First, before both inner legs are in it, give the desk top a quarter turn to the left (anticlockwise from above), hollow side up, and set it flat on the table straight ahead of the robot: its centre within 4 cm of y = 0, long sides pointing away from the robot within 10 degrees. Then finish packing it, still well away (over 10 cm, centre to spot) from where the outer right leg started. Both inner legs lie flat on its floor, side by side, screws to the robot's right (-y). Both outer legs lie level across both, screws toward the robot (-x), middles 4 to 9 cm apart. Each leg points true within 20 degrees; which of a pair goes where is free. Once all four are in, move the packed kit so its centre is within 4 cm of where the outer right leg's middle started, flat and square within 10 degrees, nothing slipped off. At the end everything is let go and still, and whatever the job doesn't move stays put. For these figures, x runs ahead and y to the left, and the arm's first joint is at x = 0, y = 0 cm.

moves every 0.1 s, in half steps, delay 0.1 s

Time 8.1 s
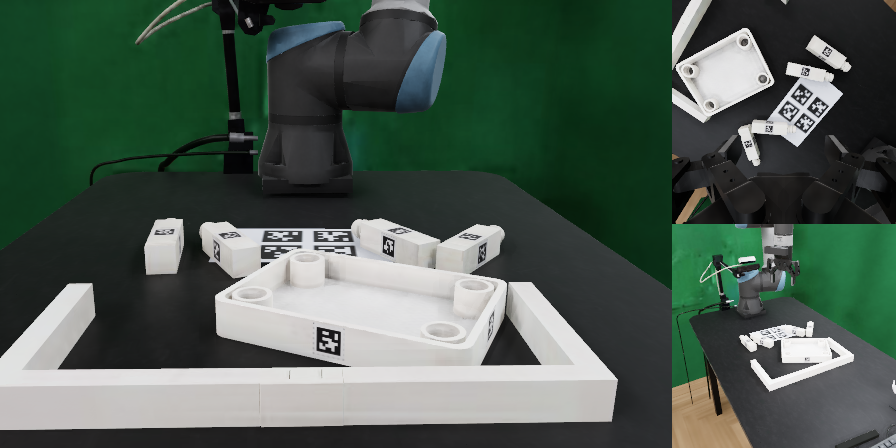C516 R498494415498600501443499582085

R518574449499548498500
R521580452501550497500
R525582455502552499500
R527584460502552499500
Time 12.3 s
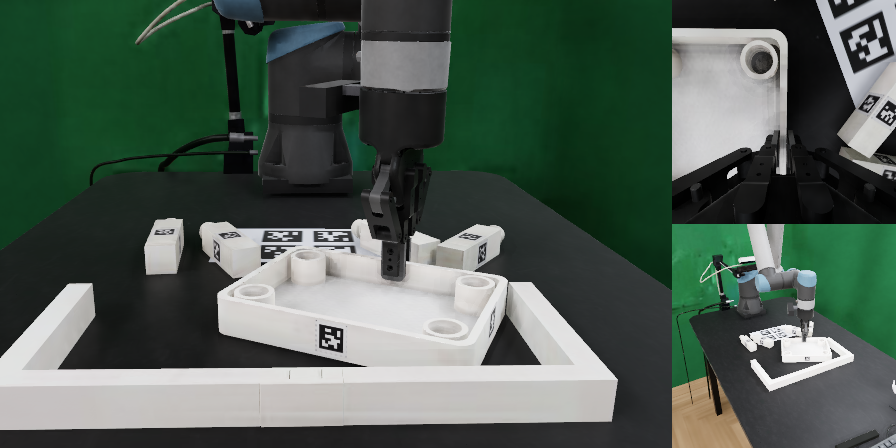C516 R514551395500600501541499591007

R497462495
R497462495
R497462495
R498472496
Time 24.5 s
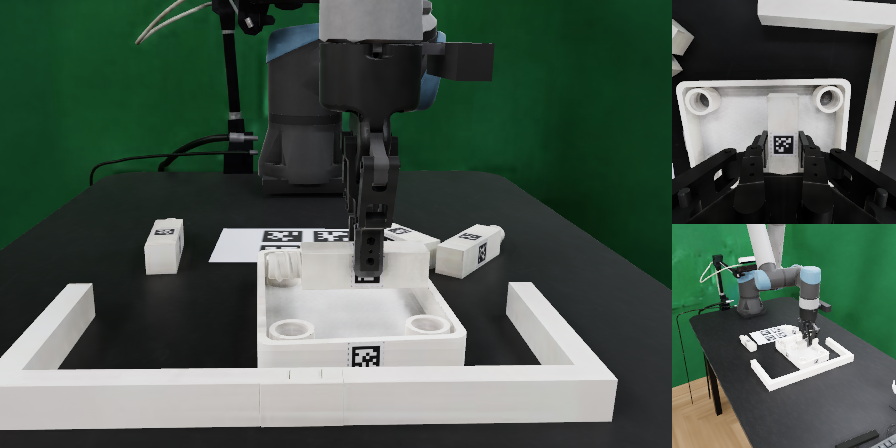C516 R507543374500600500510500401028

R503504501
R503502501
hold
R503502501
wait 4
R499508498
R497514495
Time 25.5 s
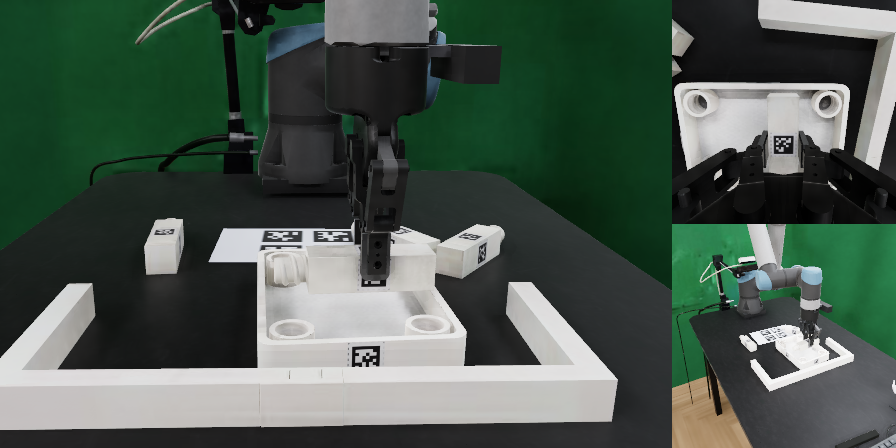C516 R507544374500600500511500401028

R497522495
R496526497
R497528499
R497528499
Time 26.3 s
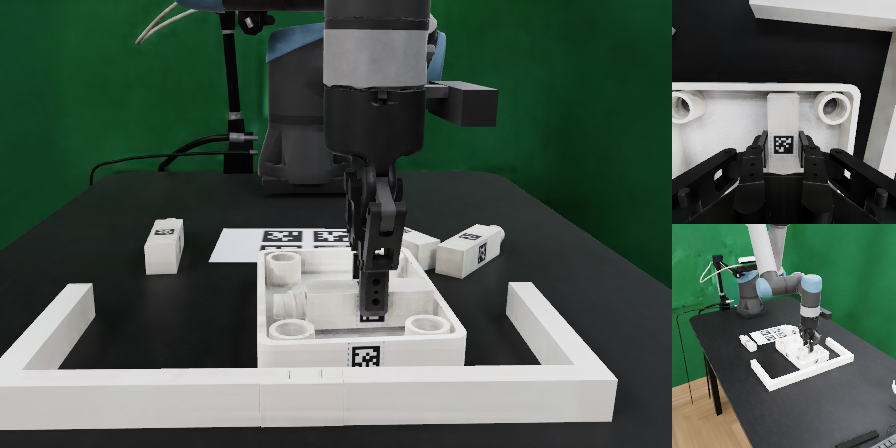C516 R507551373500600500511500401028

R498502501500500500514
R498490501500500500514
R498478501500500500510
R497468499500518500500
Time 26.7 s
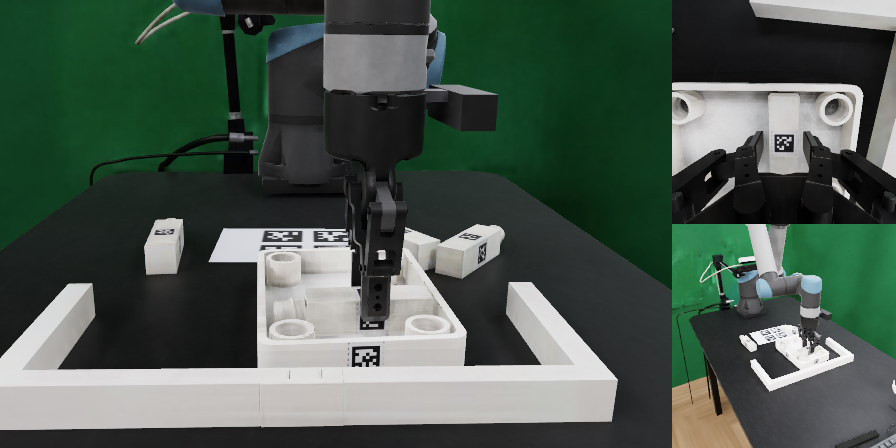C516 R507550374500600501511501401042

R499466498500534500500
R498466496498546501506
R498466496498546501506
R496476497498528501506
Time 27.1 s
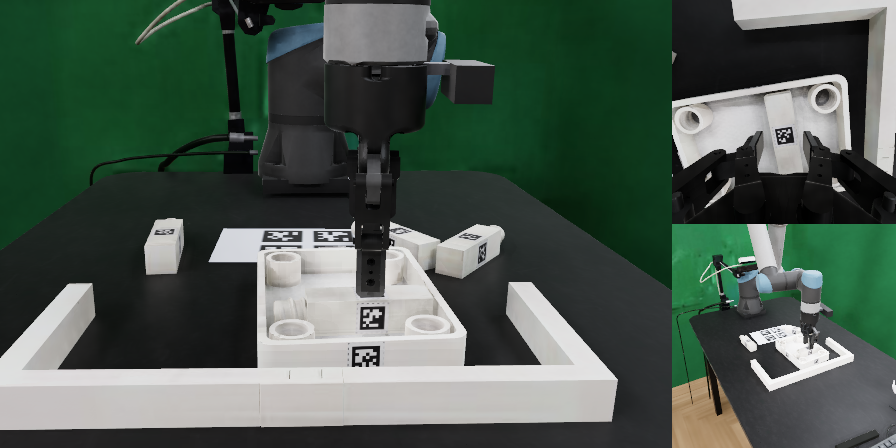C516 R507545374500600501487501401047

R497486499500512500500
R499494498
R499494498
R498494496
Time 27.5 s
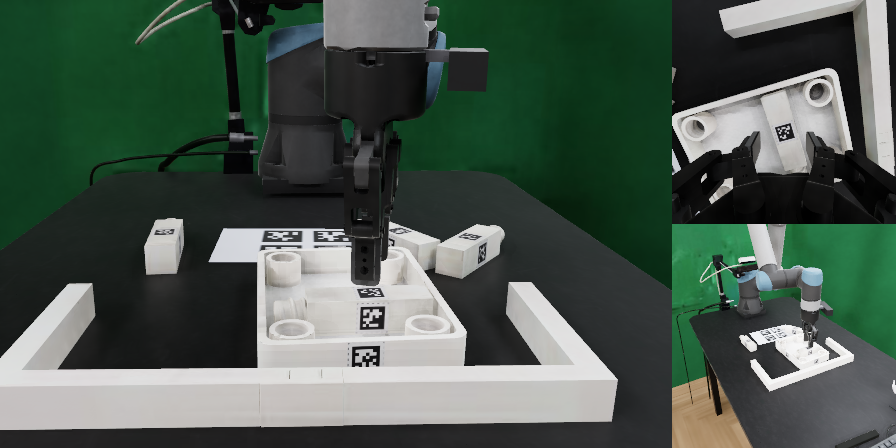C516 R507544374500600501482501402048

R496494497
R497496499
hold
hold
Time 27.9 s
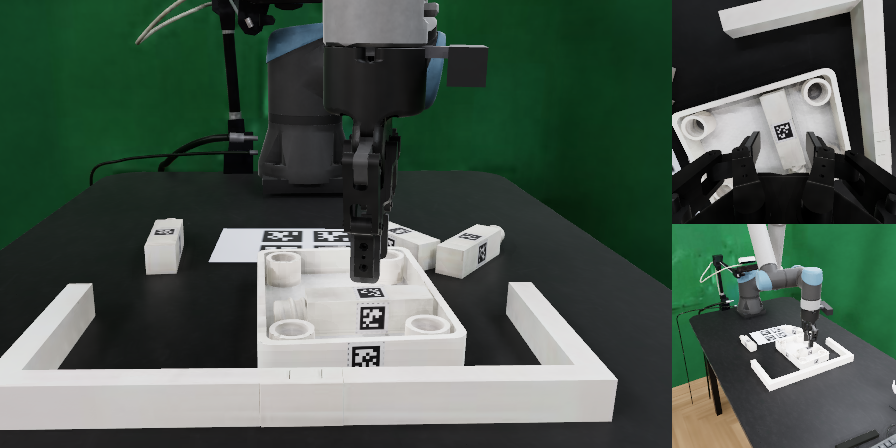C516 R507543373500600501482501402048

hold
R501500506500502500500
R507498523500512500500
R515496548500524500500
R523496574500536500500
R526498594500544500500
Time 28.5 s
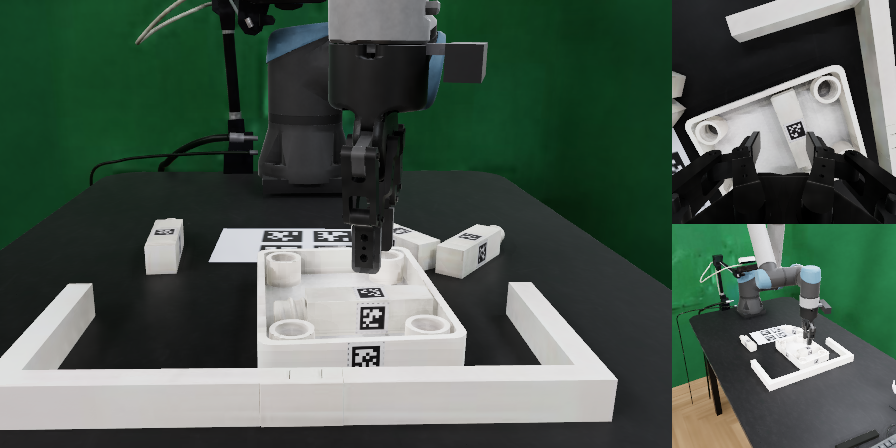C516 R508543381500600501469501405048

R528500609498550501500
R530504617498554501500
R530508621500556500500
R528510617500554500500
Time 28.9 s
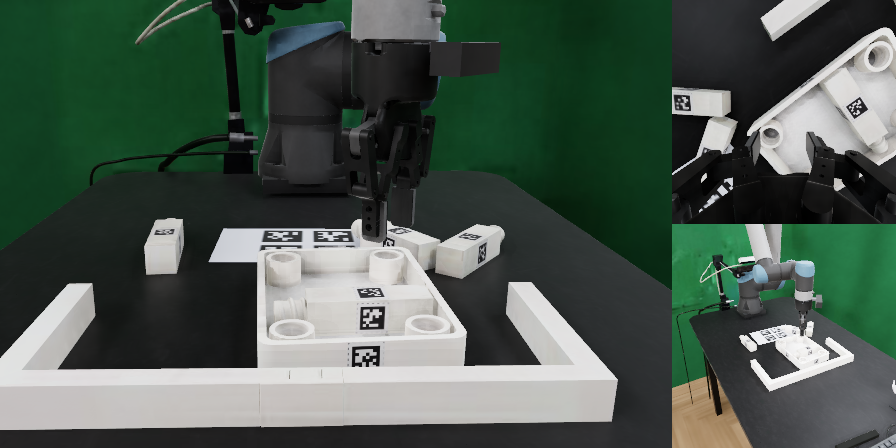C516 R513543402500600500439500421048

R525512610500550500500
R521512594500542500500
R514512573500532500500
R509508547500520500500
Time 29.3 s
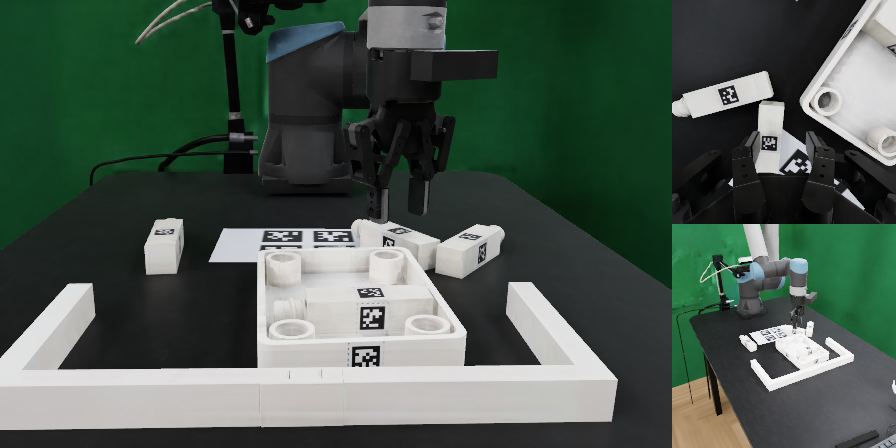C516 R517545420500600501419500441048

R505506520500508500500
R503502505
hold
hold
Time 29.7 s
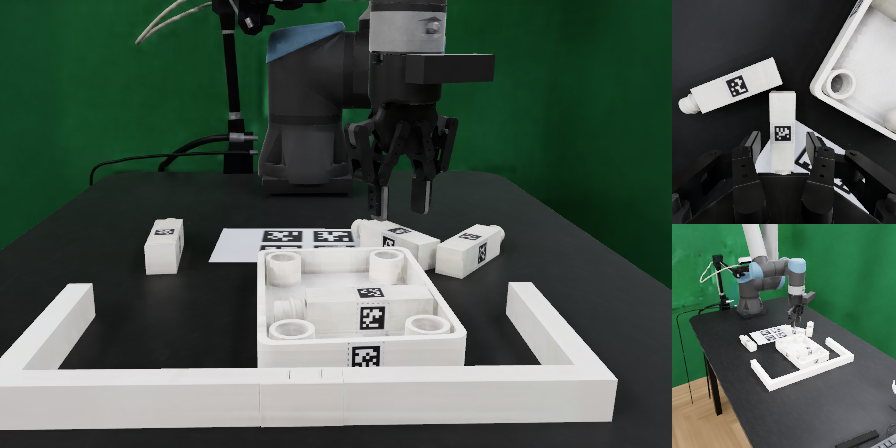C516 R517546422500600500417500444048

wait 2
R501514502
R501526502
R500534500
R500534500
R501530502
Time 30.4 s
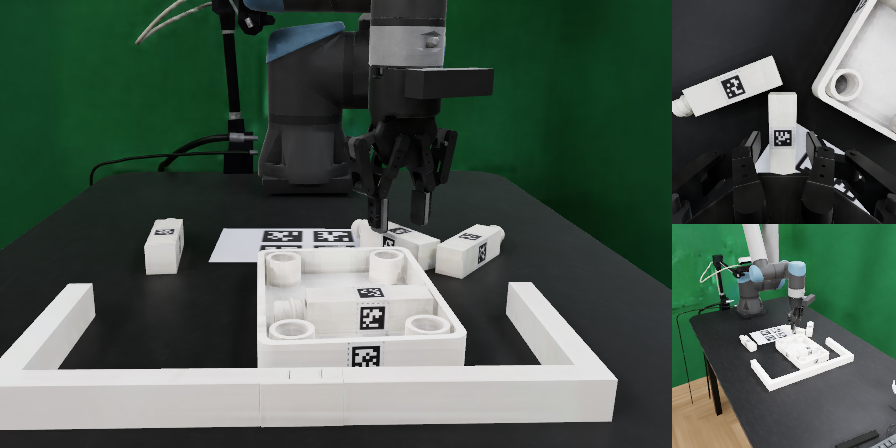C516 R517550422500600500417500444048

R501524502
R501518502
R500508500500498500460
R501500502500498500460
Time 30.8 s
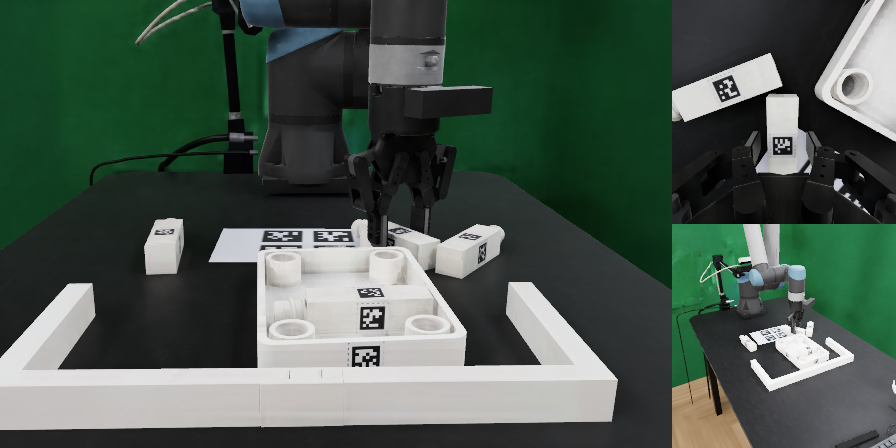C516 R517554422500600500417500444048

R501496502500500500460
R500496500500500500467
R500486500500500500472
R500474500500500500472
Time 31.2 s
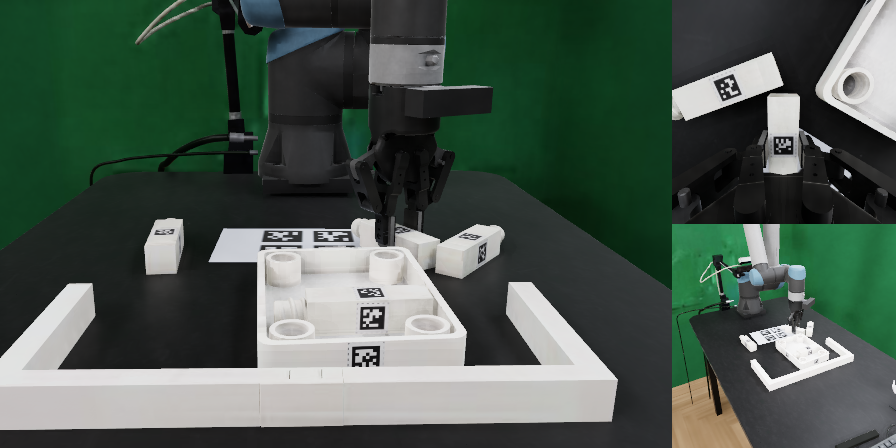C516 R518553422500600500418500443028

R500466500500500500472
R501466497
R501466497
R501464497
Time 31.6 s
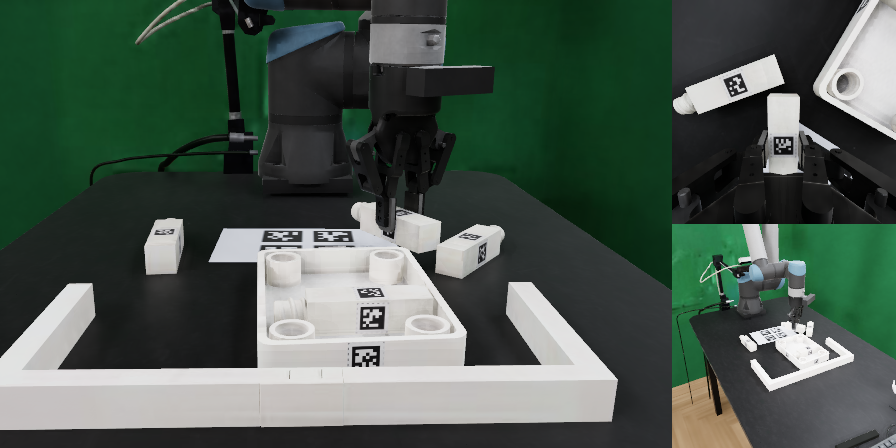C516 R518547422500600501418500443028

R499474498
R499486498
hold
hold
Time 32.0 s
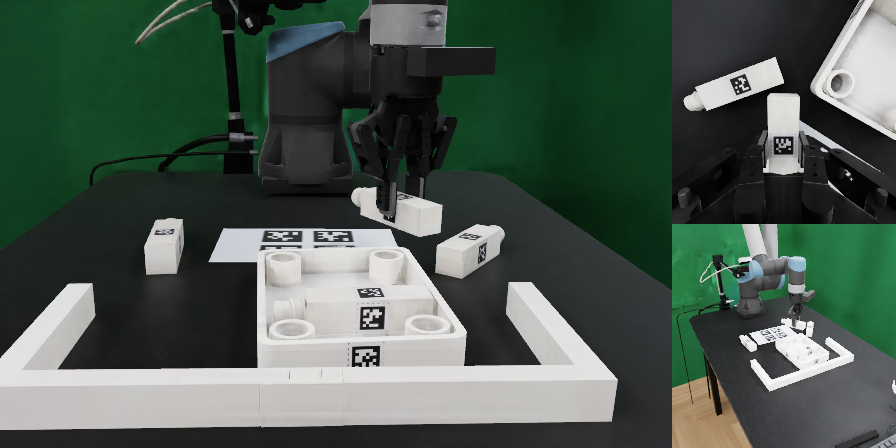C516 R518544422500600500418500443028

hold
R500498496
R497498488500492500490
R494498478500482500490
R491498469500472500490
R489498459500466500490
R485498452500458500490
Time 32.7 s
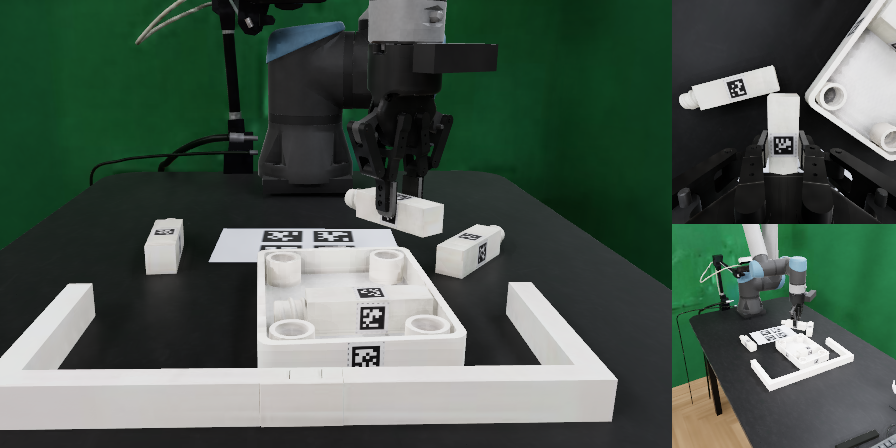C516 R516543417500600500427500431028

R482498444500452500490
R480498441500448500490
R476500438502446499490
R476500438502446499490
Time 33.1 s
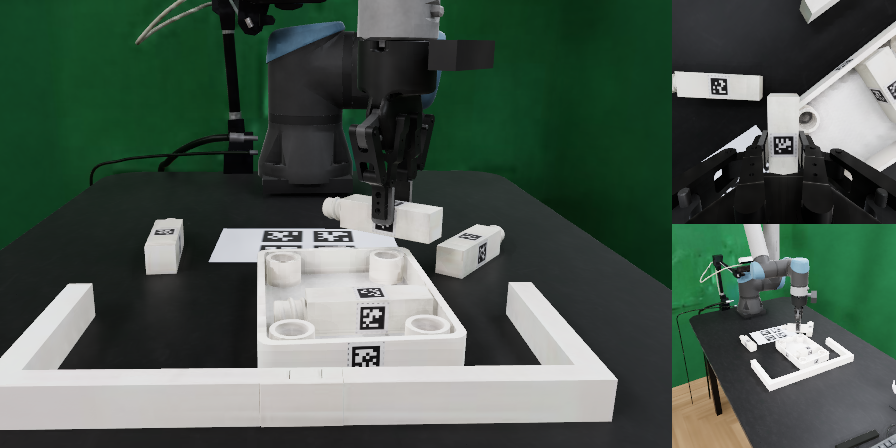C516 R513542406500600500453500412028

R476502438502446499490
R477504440500448500490
R476506443500450500490
R477506449500454500490
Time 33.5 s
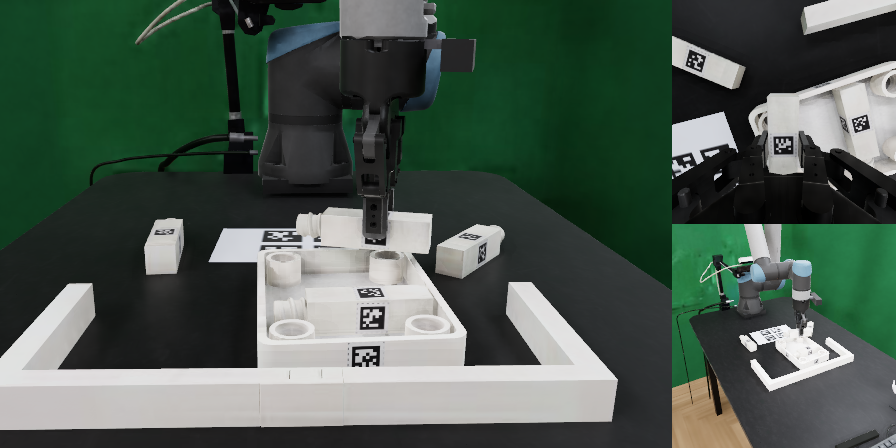C516 R509542395500600500485500401028

R478506455500460500490
R482506464500466500490
R487506473502474499490
R491504482502484499490
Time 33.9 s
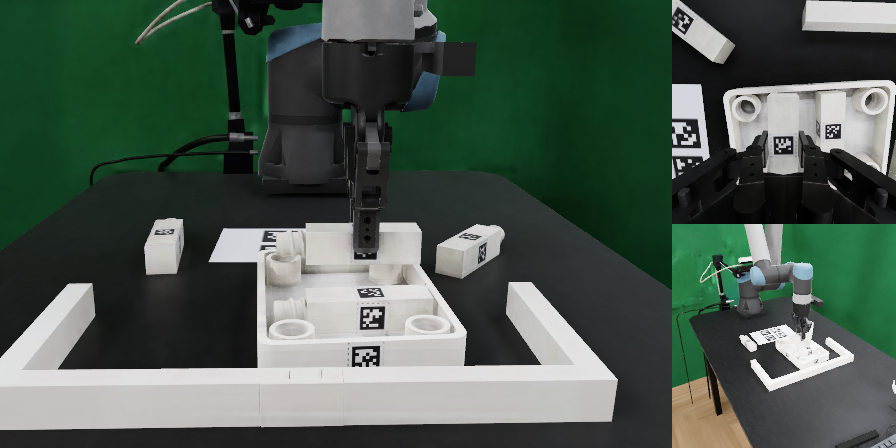C516 R506543388500600500509500400028

R495504494
R497504499
hold
hold
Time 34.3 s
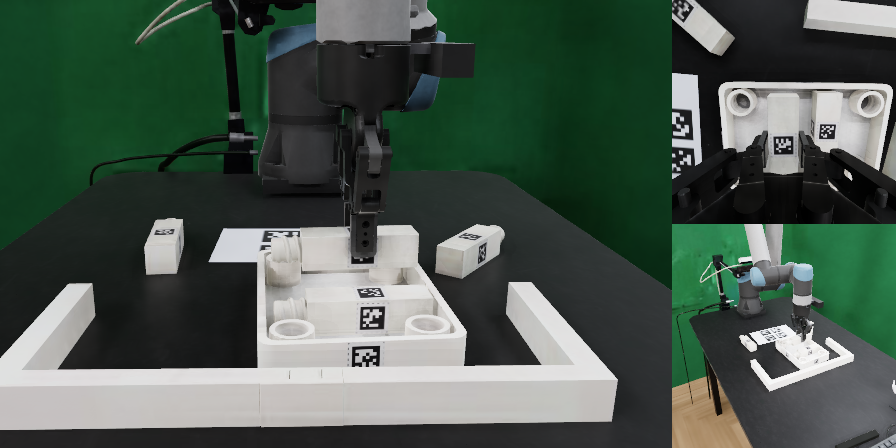C516 R505543387500600500511500401028

hold
R499508498
R499514498
R499524498
R500528500
R500532500
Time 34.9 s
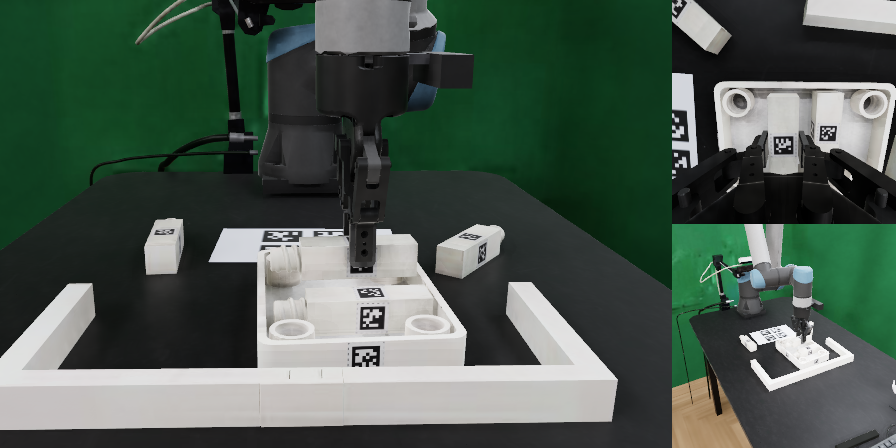C516 R505546386500600500511500401028

R501528502
R501522502
R499516503
R501516502
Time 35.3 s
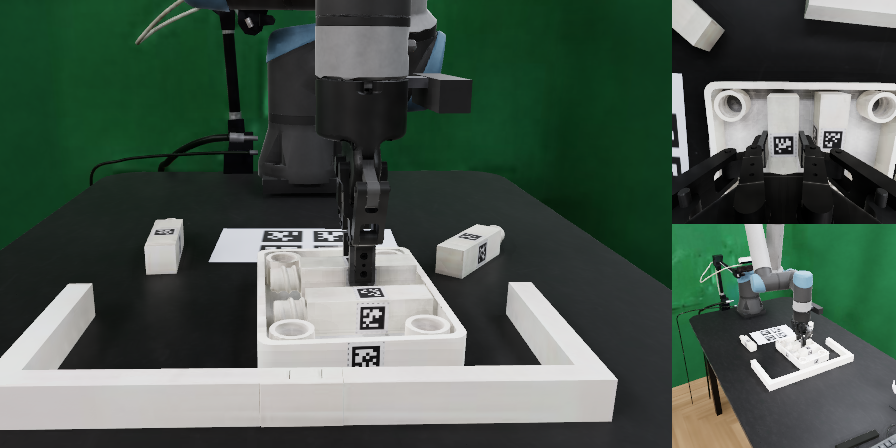C516 R505550386500600500511500401028

R502510504501500502514
R502504504501500502514
R500488504500500500514
R501478502500500500509
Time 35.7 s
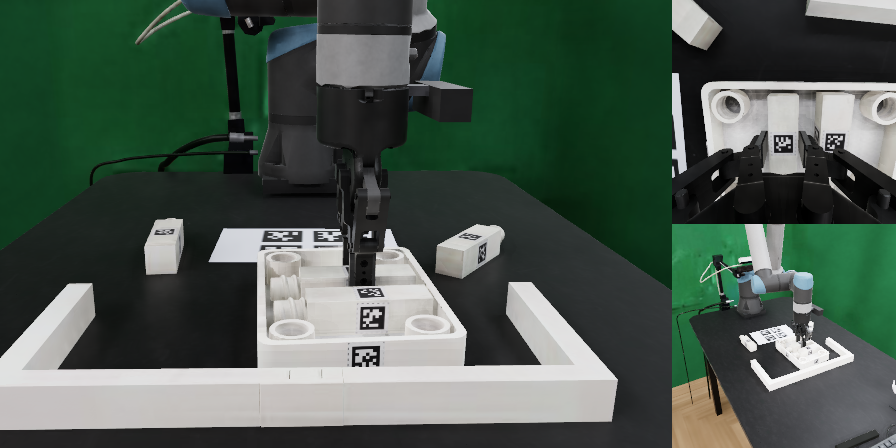C516 R505551386500600500511500401042

R501468502
R500470500
R500470500500488500506
R500470500500474500506
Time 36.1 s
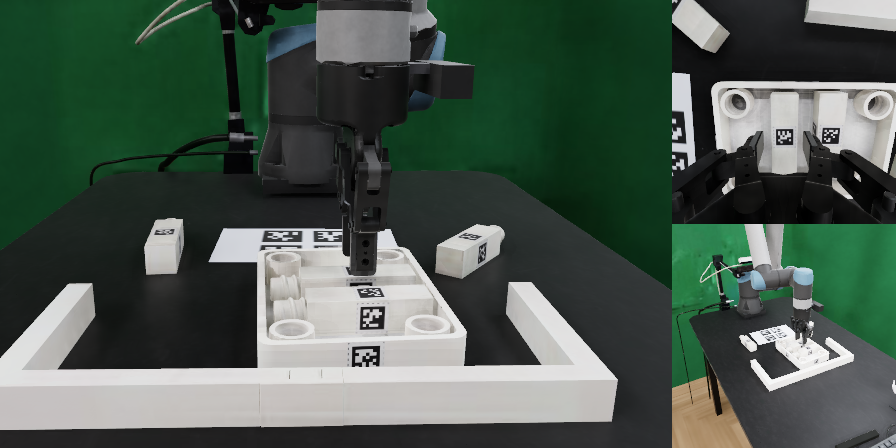C516 R505546387500600501513501401042

R500478500500478500506
R500488500500490500500
hold
hold
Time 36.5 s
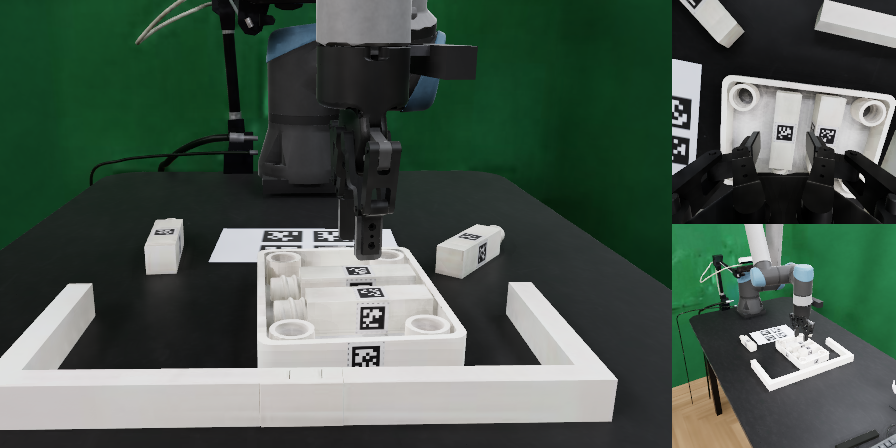C516 R505543387500600501522501403048

hold
R516498510498490501500
R559502543500468500500
R608506585500438500500
R637510622500416500500
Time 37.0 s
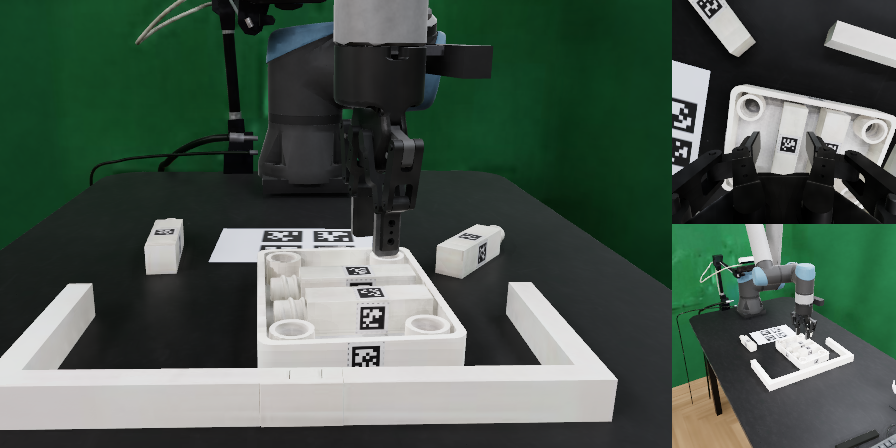C516 R514544393500600501539501408048

R637512640499408498500
R610512631500418500500
R570508593500444500500
R531504545498474501500
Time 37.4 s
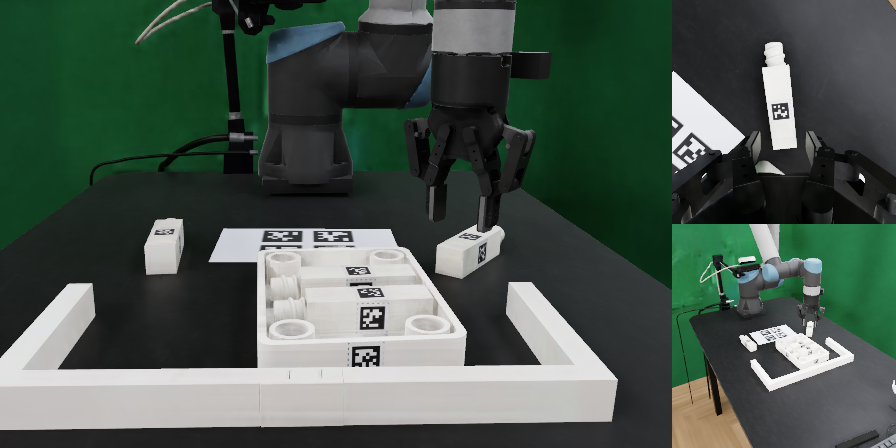C516 R535546416500600501580501439048

R508502512500494500500
hold
hold
hold
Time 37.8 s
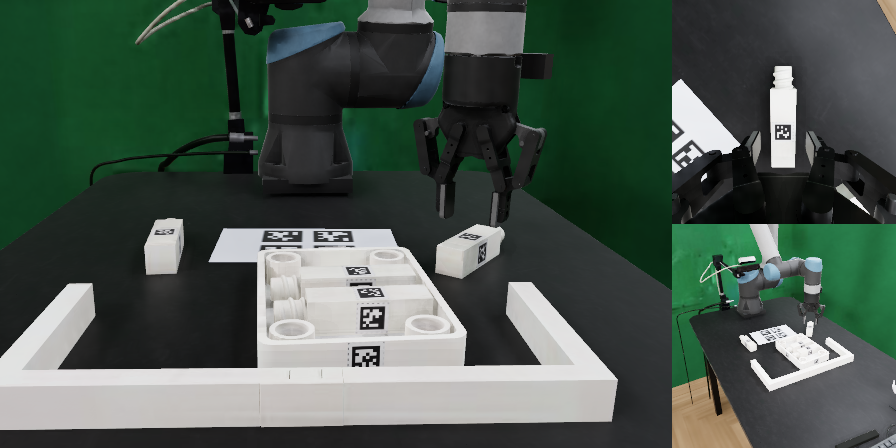C516 R536546417500600500581500441048

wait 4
R501512502
R500524500
R500532500
R498532501
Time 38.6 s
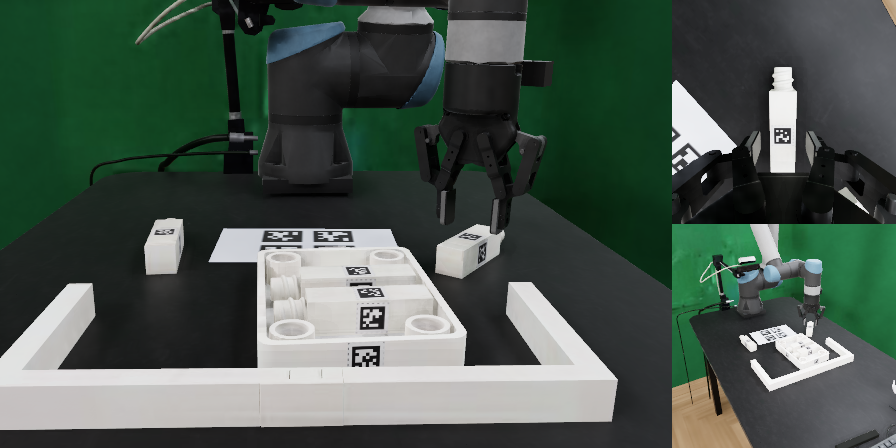C516 R536549418500600500581500442048

R498528501
R498518501
R500514500
R498512501
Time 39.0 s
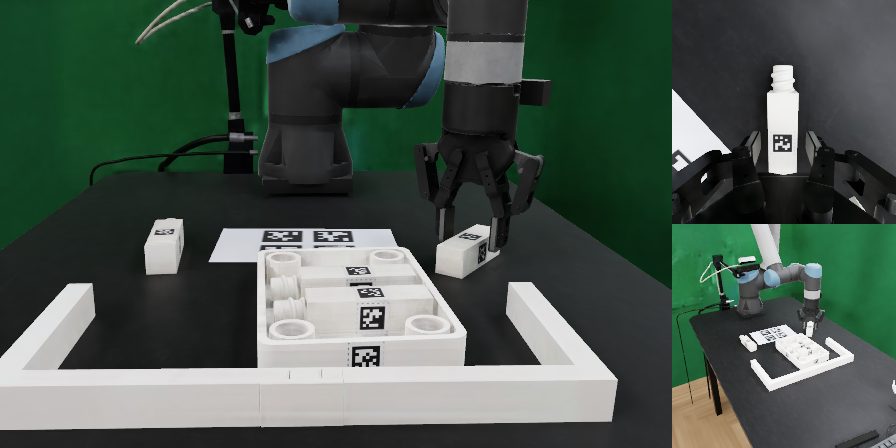C516 R536553418500600500581500442048

R498508501500500500460
R498500501500500500460
R499496498500500500460
R499496498500500500467
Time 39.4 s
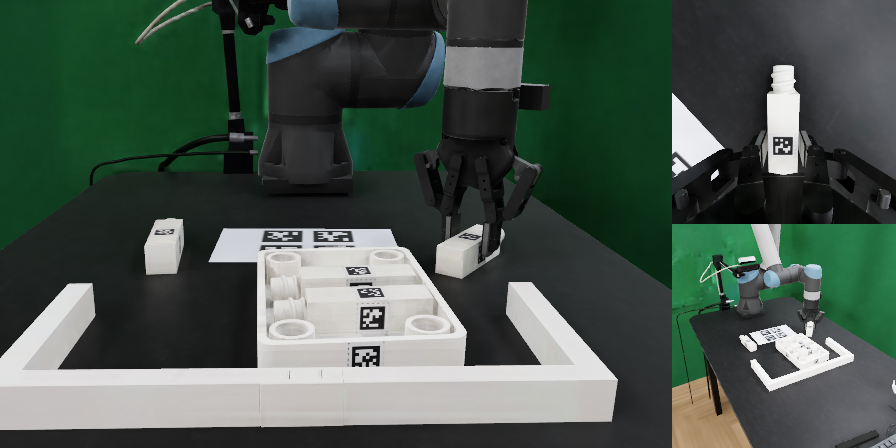C516 R536554418500600501581500442028

R499486498500482500472
R499476498500466500472
R499468498500454500472
R499468498500456500490
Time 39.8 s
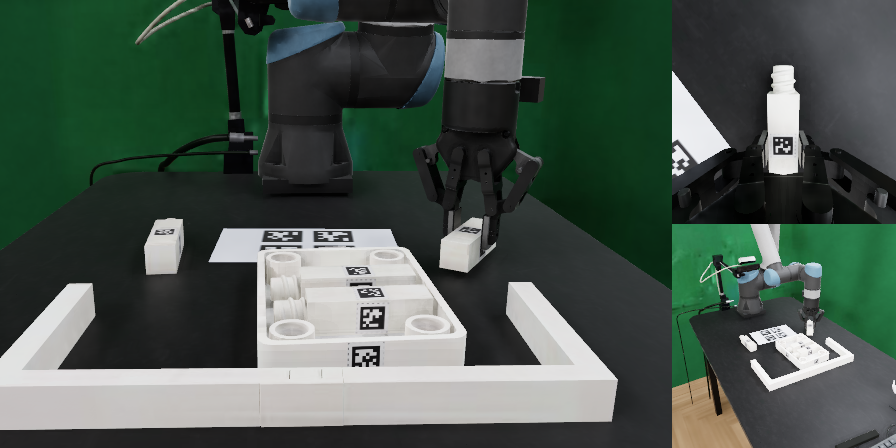C516 R536551418500600501590501456028

R499468498497454499490
R498466496497454499490
R500478496498472501490
R498488496500490500490
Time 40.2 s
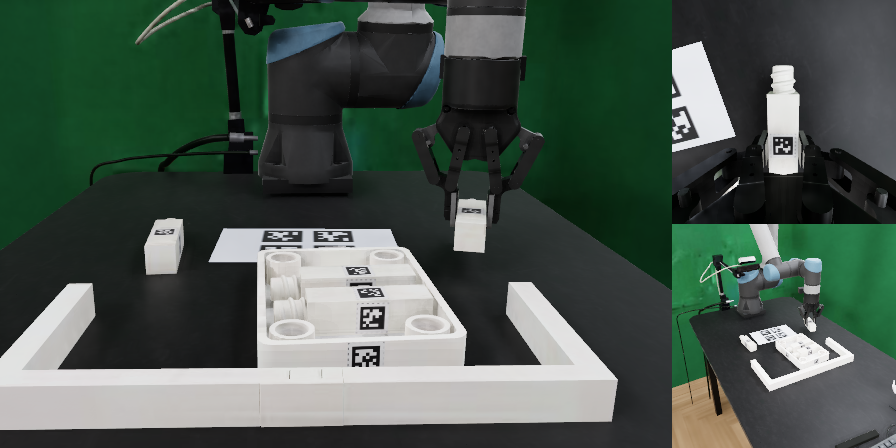C516 R536545418500600500598500482028

R499498498
hold
hold
hold
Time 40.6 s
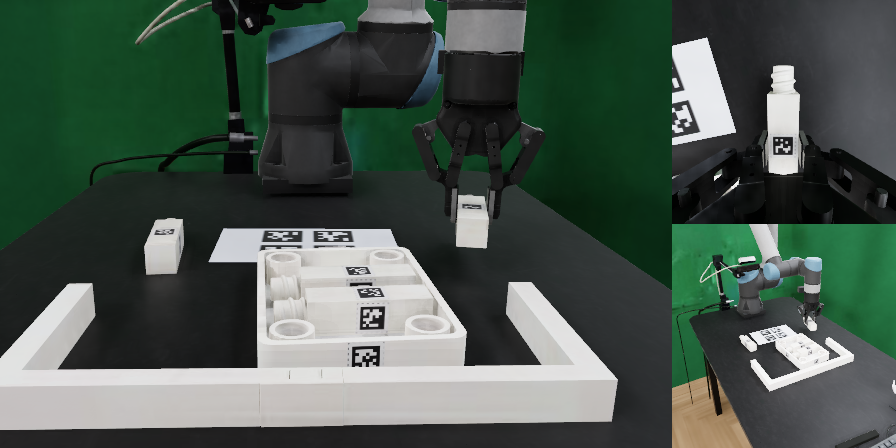C516 R536545418500600500598500482028

R497496488500498500490
R483494460500492500490
R464490422500482500490
R442488390500476500490
R425486374500472500490
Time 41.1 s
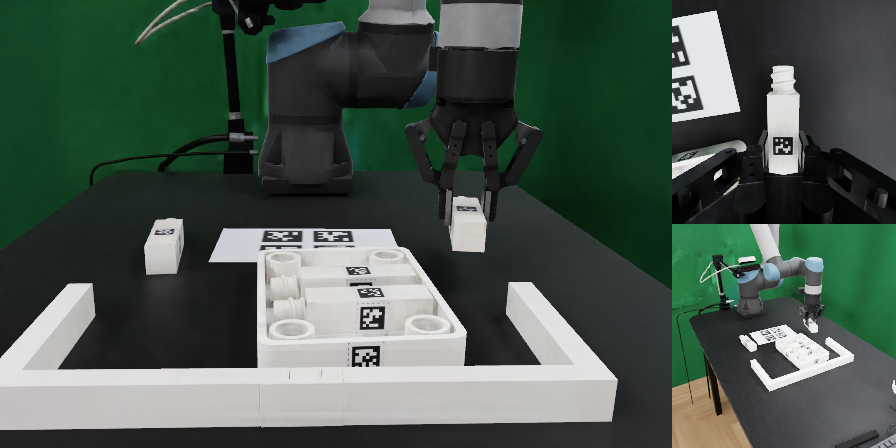C516 R531543406500600500600500491028

R416486374500472500490
R414490384500472500490
R424494408502478499490
R447498441502486499490
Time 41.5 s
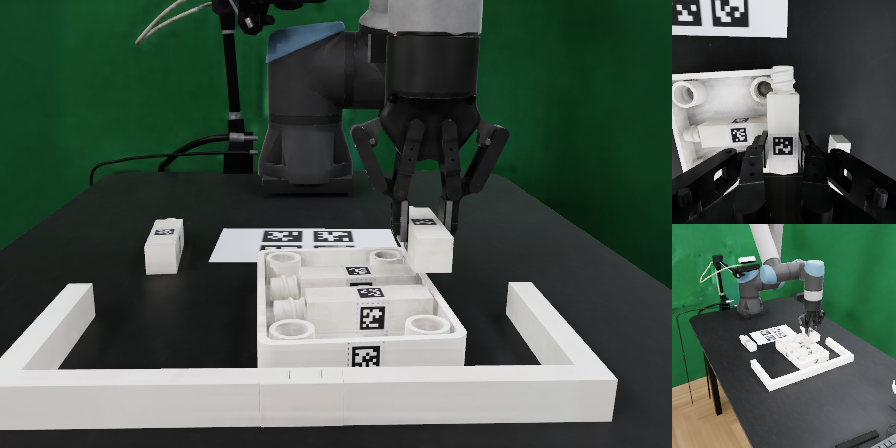C516 R516541385500600500600500508028

R476500474
R495502494
hold
hold
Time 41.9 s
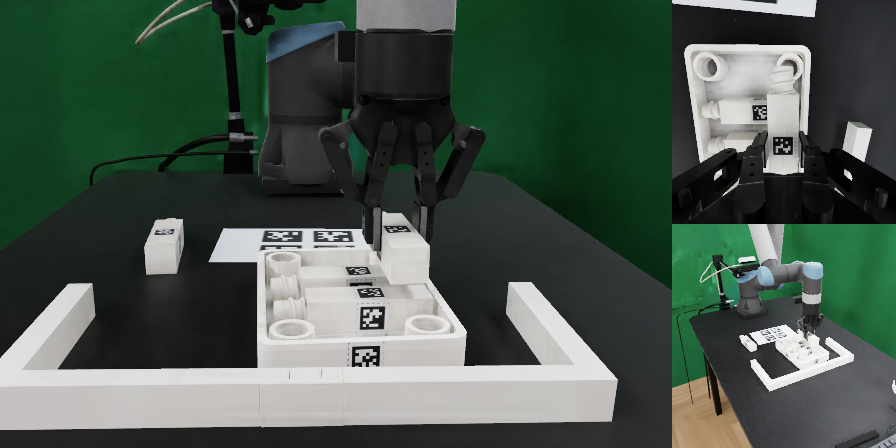C516 R513541381500600500599500511028

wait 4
R500506500
R500514500
R500516500
R500516500
R501508502500500500514
R501504502500500500514
